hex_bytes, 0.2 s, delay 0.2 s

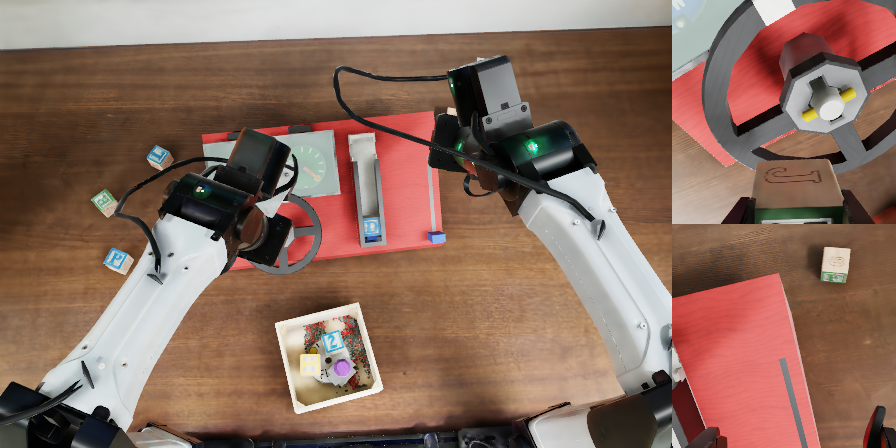R 173 664 375, -2 82 56, 99 8 -8, 50. L -105 739 264, 0 97 26, 93 9 -35, 30. Camera 895, 1 93 36, 100 -1 0

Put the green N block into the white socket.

7F38BE7867F181586D7FB8D486D7D283586D777FFF
